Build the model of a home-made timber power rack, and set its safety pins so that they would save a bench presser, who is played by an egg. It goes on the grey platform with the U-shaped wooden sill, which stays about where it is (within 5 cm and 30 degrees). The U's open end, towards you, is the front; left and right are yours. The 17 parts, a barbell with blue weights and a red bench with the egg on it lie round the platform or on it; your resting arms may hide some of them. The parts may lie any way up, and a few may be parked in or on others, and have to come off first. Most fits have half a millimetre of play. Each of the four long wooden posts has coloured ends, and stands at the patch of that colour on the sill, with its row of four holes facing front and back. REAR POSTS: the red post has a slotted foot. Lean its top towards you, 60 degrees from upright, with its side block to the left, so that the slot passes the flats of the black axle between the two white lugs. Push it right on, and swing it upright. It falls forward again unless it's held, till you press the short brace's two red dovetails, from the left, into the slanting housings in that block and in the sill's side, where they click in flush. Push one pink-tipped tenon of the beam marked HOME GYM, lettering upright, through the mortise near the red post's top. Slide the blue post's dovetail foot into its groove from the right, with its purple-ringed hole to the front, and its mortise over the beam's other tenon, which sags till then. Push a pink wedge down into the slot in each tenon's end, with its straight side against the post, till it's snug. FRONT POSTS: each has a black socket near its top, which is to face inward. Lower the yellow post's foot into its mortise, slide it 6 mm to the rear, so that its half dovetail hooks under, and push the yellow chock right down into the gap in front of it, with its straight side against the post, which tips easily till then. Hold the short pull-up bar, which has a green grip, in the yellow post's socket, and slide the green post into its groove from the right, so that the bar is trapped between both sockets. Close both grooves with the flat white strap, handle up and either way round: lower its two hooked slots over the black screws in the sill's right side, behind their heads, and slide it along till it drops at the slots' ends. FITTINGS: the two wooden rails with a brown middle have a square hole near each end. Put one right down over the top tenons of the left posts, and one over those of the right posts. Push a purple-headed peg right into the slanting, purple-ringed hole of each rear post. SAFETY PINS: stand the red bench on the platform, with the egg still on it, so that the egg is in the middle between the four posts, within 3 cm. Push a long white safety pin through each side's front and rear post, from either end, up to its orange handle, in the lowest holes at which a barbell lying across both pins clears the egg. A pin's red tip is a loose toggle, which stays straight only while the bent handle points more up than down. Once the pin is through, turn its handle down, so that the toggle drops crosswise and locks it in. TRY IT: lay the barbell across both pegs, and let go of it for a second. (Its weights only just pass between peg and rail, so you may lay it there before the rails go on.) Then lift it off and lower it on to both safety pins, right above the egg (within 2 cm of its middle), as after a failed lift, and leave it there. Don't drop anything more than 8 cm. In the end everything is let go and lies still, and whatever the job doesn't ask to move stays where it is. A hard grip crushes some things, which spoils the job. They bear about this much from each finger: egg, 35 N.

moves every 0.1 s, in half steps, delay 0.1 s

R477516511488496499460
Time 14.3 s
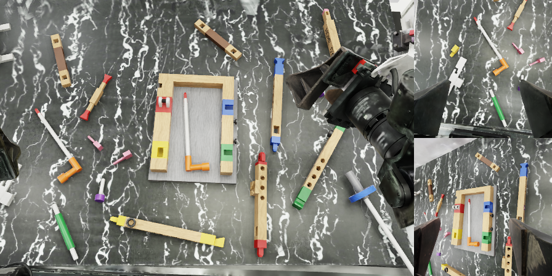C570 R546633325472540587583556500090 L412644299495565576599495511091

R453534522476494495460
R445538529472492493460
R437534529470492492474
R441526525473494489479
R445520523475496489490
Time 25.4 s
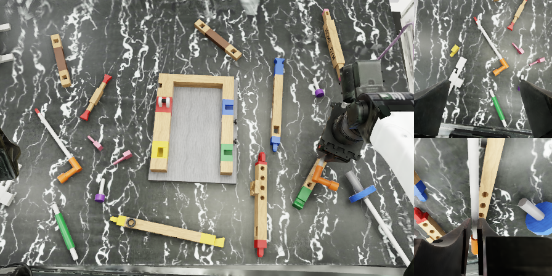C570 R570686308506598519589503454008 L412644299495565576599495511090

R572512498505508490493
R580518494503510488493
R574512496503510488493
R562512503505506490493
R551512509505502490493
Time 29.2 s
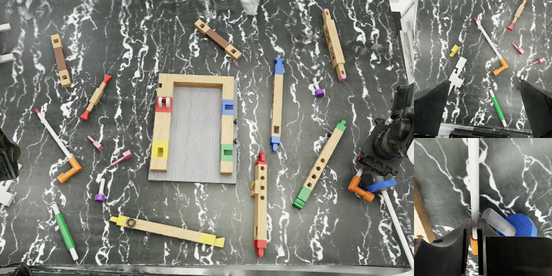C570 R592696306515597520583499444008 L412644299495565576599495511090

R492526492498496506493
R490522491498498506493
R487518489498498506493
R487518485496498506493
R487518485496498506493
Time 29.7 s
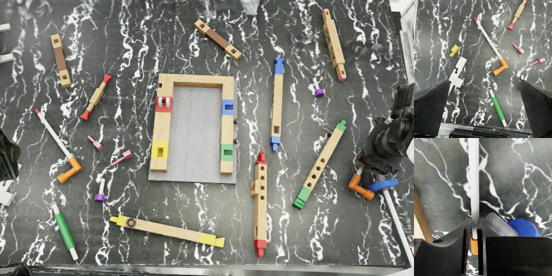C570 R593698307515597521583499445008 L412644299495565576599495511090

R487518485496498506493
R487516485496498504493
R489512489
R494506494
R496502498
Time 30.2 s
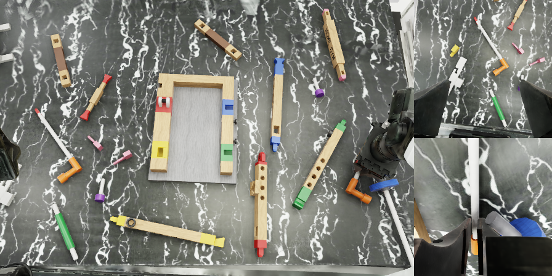C570 R592700305513597520583500445008 L412644299495565576599495511090

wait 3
R500500500500500500514
R500500500500500500507
R500500500500500500505
hold
hold
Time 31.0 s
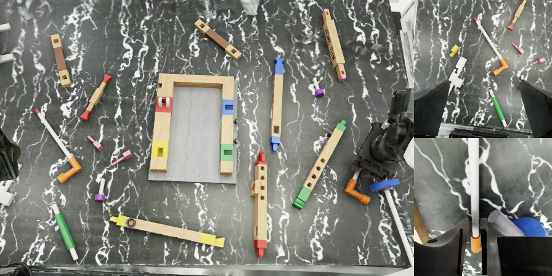C570 R591700305513597520584500445015 L412644299495565576599495511090

hold
R496488496
R492476494500500502500
R490464491
R487452489
R486442495
R484436503
R461440514506496502500
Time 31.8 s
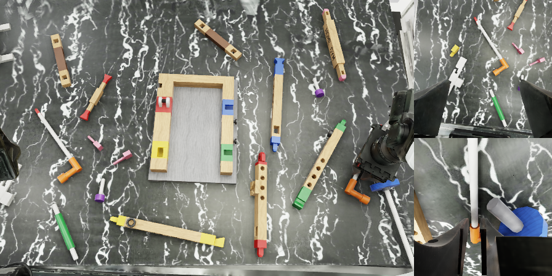C570 R590697303512598518584499446015 L412644299495565576599495511090

R435442523508492506500
R439452523508494506500
R431458514510492507500
R428464506512492509500
R416466498512488509500
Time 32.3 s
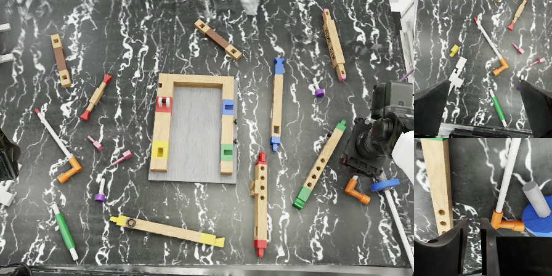C570 R579692305508597521589503454015 L412644299495565576599495511090

R403474483511484513500
R402484473509484514500
R408488469509486516500
R410484469509486516500
R412482470511486517500
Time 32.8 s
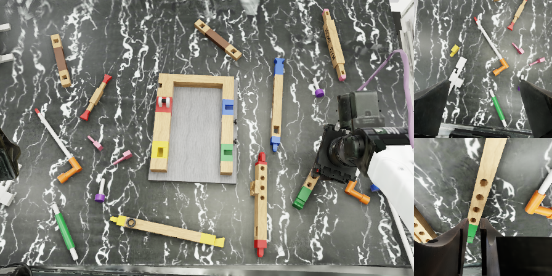C570 R561691300499597525594510468015 L412644299495565576599495511090

R412482468511486517500
R414484462509484518500
R418484460507484518500
R426484462507486518500
R442484471505492516500
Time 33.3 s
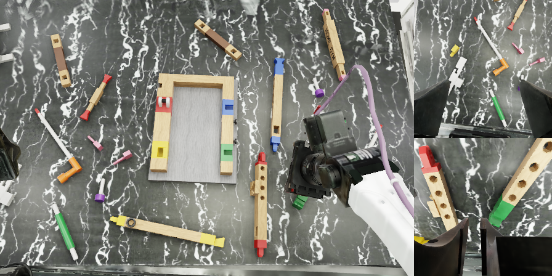C570 R546690292487596526597518483015 L412644299495565576599495511090

R453490476505494514500
R461496482505496512500
R463502482503496510500
R467500486503498510500
R472494493505500510500
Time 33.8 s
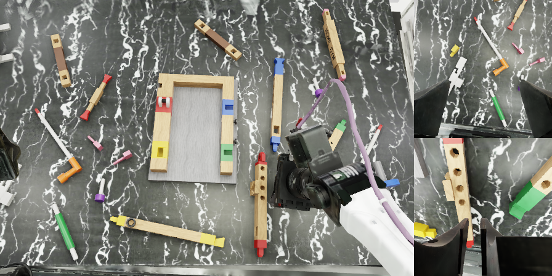C570 R539691286481595525597522489015 L412644299495565576599495511090

R474494495505500510500
R476494495505500510500
R476494495504500508500
R476494495504500508500
R480492497504500508500
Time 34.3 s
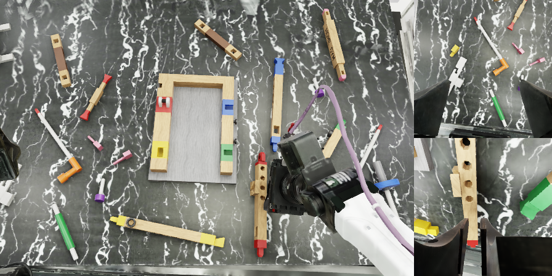C570 R536692284479595525597523492015 L412644299495565576599495511090

R486490501504502508500
R490488505504504506500
R490488505504504506500
R492488504504504506500
R492488504504504506500
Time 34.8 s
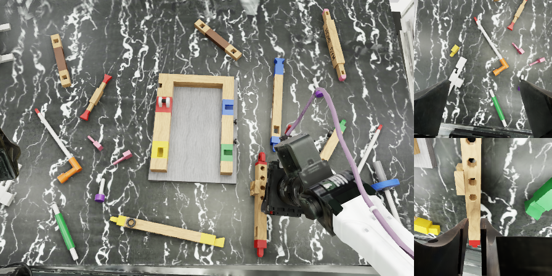C570 R535692284478594525597524492015 L412644299495565576599495511090

R492490504504502506500
R494494502
hold
hold
hold
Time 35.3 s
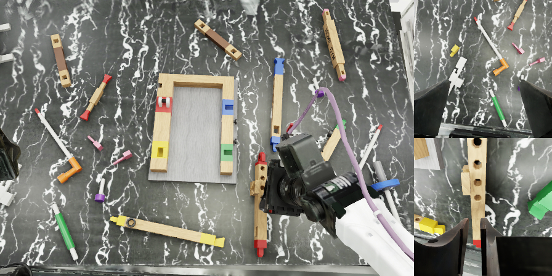C570 R534691285476593527596527491015 L412644299495565576599495511090

hold
hold
R500502500500500498536
R500502500500500498536
R500502500500500498527
hold
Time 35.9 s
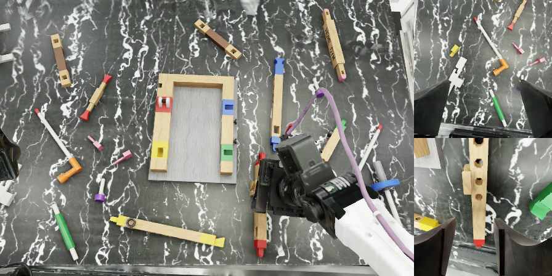C570 R534691285476593527596527492050 L412644299495565576599495511090

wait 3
R502512504
R500522506
R498532508
R498534506
R496524508
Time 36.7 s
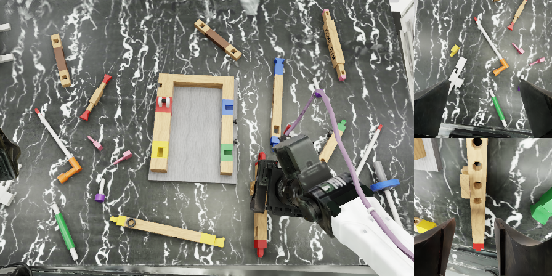C570 R534695285476594526596527491050 L412644299495565576599495511090

R496516508
R494516508
R496516506
R498520504
R498520506
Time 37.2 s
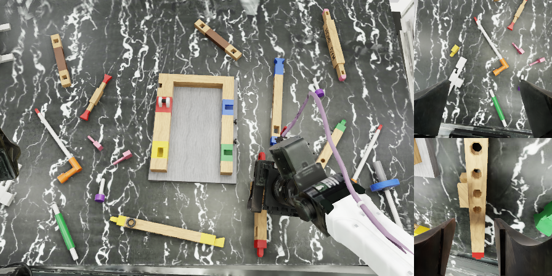C570 R533697286476593526596527492050 L412644299495565576599495511090

R498518504
R500512504
R500508504
R502504504
R502504502
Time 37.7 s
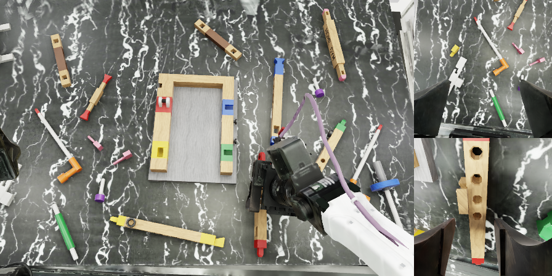C570 R532699286475593527596528492050 L412644299495565576599495511090

R504504500
R504504500
R504504500
hold
hold
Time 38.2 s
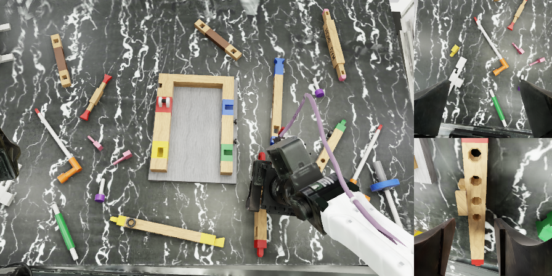C570 R533699286476593527596527492050 L412644299495565576599495511090

R500500500500502498460
R500500500500502498460
R500500500500502498469
R500500498500500500490
R500500498500500500490
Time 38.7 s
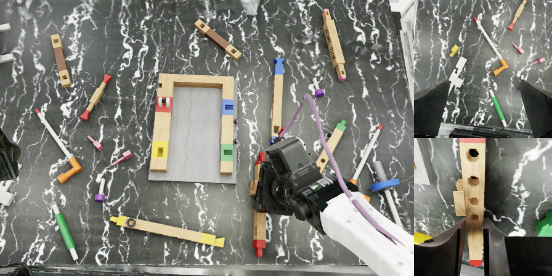C570 R533699286477593527596526491020 L412644299495565576599495511090

R500500500500500500490
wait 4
R500484500 L523486515504508494460
R500468500 L546474530507516490460
R500458500 L558464539511520485460
R492442506504498502490 L575450548515526481485
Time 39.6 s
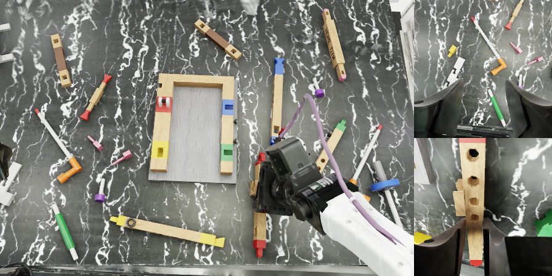C570 R533698285478594525596525490020 L417644301501566575600493506044

R483428521510498505490 L581442552519526479490
R476422531514498507490 L583438550519526477500
R460422546523496511490 L588436546519528475500
R447424555529494513490 L588436542517528475500
R437424561535492514490 L590436537517528475500
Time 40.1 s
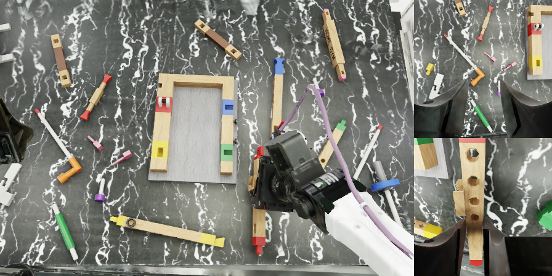C570 R530691288476592530596527494020 L429638308517561578598484491038

R427418570539492520490 L594434531517530475500
R422410580543494524490 L596434527517530473500
R418406582545494526490 L595434523515530473500
R414400580547494528490 L597434519515530473500
R412398577547494528490 L599432513513530473500
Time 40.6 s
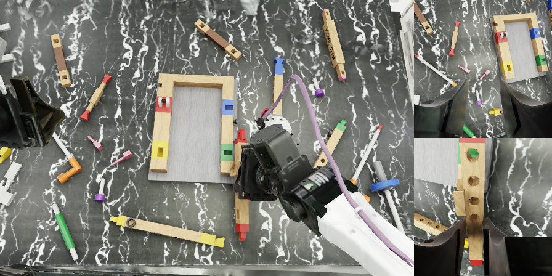C570 R519683296467584543594534505020 L444631313535555575593474475038

R412394573546494530490 L599432509513530473500
R433408563537496524490 L572444506511524477500
R433404559537498526490 L572446504511524479500
R429400556537496526490 L576446500509524478500
R417390554540494530490 L592438497509530476500
